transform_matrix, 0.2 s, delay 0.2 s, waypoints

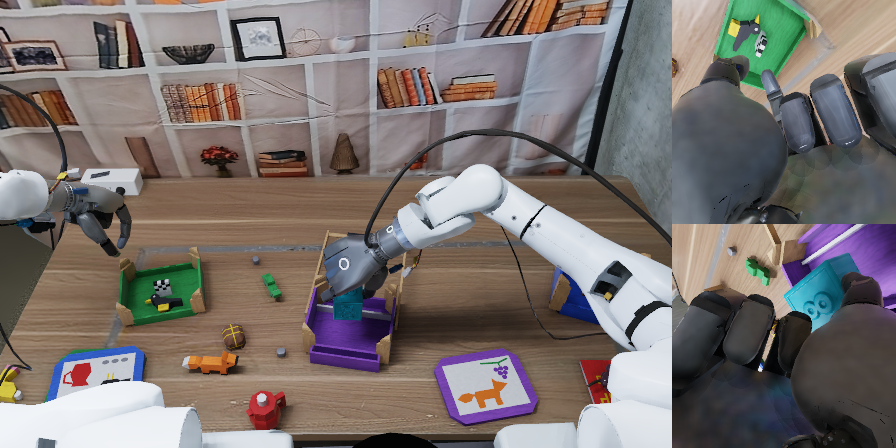R 510 8 139, 49 -2 -87, -4 -100 0, 44, tips -64 -137 233, -63 -194 232, -28 -136 138, -7 -141 132, 7 -152 120. L 586 443 198, -18 0 -98, 98 1 -18, 16, tips -61 154 218, -61 178 218, -32 148 126, -15 158 120, 5 162 111. Camera -182 47 963, 73 -2 -68, -4 -100 -1
right matrix: 0.870 -0.045 0.490 0.510 -0.039 -0.999 -0.022 0.008 0.491 0.001 -0.871 0.139; gripper: 0.044; thumb: -0.064 -0.137 0.233; index: -0.063 -0.194 0.232; middle: -0.028 -0.136 0.138; ring: -0.007 -0.141 0.132; little: 0.007 -0.152 0.120
left matrix: -0.006 0.984 -0.177 0.586 1.000 0.006 -0.001 0.443 0.001 -0.177 -0.984 0.198; gripper: 0.016; thumb: -0.061 0.154 0.218; index: -0.061 0.178 0.218; middle: -0.032 0.148 0.126; ring: -0.015 0.158 0.120; little: 0.005 0.162 0.111

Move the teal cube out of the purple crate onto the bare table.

right matrix: 0.857 -0.114 0.503 0.528 -0.100 -0.993 -0.055 -0.022 0.506 -0.003 -0.863 0.175; gripper: 0.028
left matrix: -0.006 0.984 -0.176 0.586 1.000 0.005 -0.005 0.443 -0.004 -0.176 -0.984 0.198; gripper: 0.018; thumb: -0.060 0.155 0.218; index: -0.060 0.177 0.217
